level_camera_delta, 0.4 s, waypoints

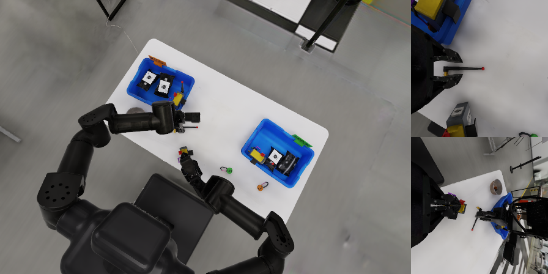R -112 1060 92, -35 70 63, 88 1 48, 0. L -132 1130 259, 11 99 0, 0 0 -100, 36. Camera 1152, 0 98 17, 100 0 0

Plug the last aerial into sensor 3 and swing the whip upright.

R502506496498500499500 L501508500500501500464
